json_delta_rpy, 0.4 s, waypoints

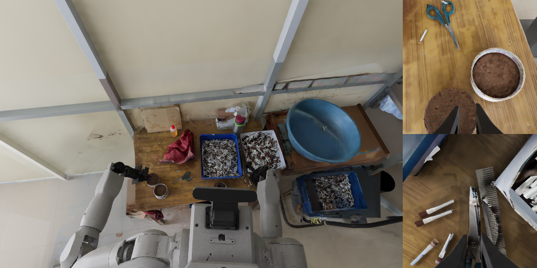R 459 -247 30, 19 16 -97, 71 -70 3, 12. L 394 382 123, 0 -68 -74, -100 0 0, 15. Camera -17 54 1432, 49 2 -87, 5 -100 0

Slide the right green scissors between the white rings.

{"right": {"position": {"x": 8.3, "y": 22.0, "z": 14.1}, "rotation": {"roll": 1.8, "pitch": 0.1, "yaw": -11.3}, "grip": 0.00}, "left": {"position": {"x": 2.0, "y": 1.6, "z": 1.9}, "rotation": {"roll": 0.2, "pitch": -0.1, "yaw": 0.1}, "grip": 0.18}}
